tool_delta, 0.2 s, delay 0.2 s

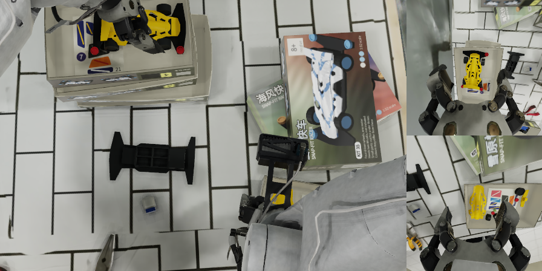R 116 862 87, 8 92 38, 99 -3 -15, 102. L -73 737 354, 44 89 15, 12 11 -99, 106. Camera 940, 0 97 22, 100 0 0

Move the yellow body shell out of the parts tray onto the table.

R504534507497501506511 L500500500500500500499
